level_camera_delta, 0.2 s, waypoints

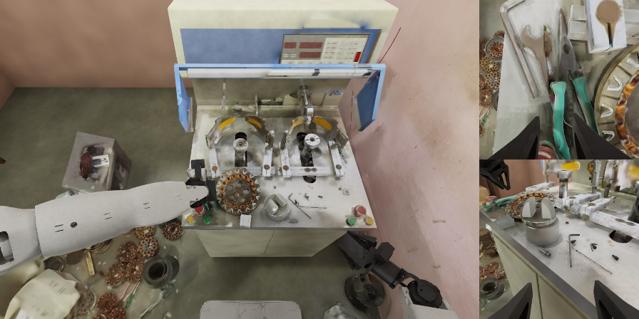R 324 738 170, -69 19 70, 71 -2 70, 53. L -127 766 343, -5 91 42, 99 1 11, 28. Base. Head 0 58. Camera 831, 0 85 53, 100 0 0

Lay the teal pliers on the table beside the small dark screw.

R500500500500500500501 L500502497499500500501 B500500500
